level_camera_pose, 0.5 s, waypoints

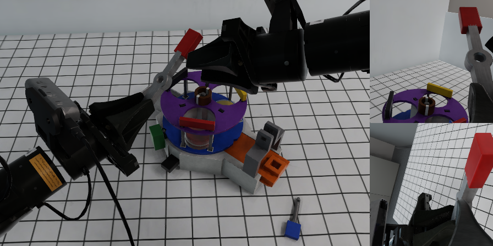R 15 282 329, -87 38 32, 47 83 28, 33. L -64 326 301, 74 -5 67, 66 -11 -74, 12. Camera 581, -2 77 63, 100 2 0
R504571332413538532547583528033 L484581325574495567566489426012

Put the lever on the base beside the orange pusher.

R495574336413538533547583529032 L484581325574495567567489426000
